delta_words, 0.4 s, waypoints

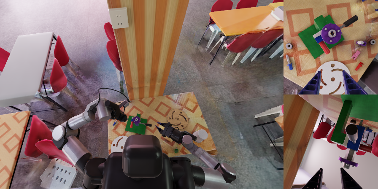R 113 1086 299, -67 45 59, -47 36 -81, 28. L -138 926 311, 36 92 16, 71 -16 -69, 35. Camera 1314, -2 88 48, 100 2 0

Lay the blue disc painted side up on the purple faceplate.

R right 104 down 20 away 5 ccw 12 tipright 23 close 1 L right 0 tipaway 0 open 1
